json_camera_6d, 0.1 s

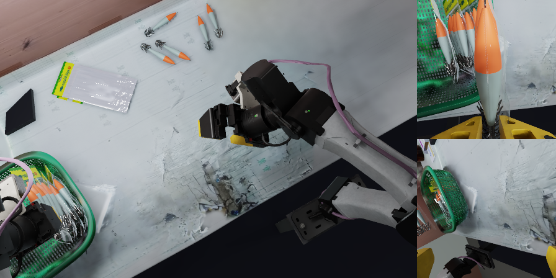R 24 -7 890, -70 27 66, 70 14 70, 94. L -305 157 800, 8 1 100, 83 -55 -6, 13. Camera 1059, 0 -26 -97
{"right": {"position": [0.024, -0.007, 0.890], "rotation": [-0.100, -0.952, 0.290, 0.703, 0.139, 0.698], "gripper": 0.094}, "left": {"position": [-0.305, 0.157, 0.800], "rotation": [-0.552, -0.832, 0.055, 0.829, -0.555, -0.065], "gripper": 0.013}}

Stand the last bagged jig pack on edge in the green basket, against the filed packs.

{"right": {"position": [0.025, -0.018, 0.878], "rotation": [-0.066, -0.964, 0.259, 0.693, 0.142, 0.706], "gripper": 0.094}, "left": {"position": [-0.335, 0.172, 0.795], "rotation": [-0.566, -0.824, 0.016, 0.824, -0.566, 0.032], "gripper": 0.000}}
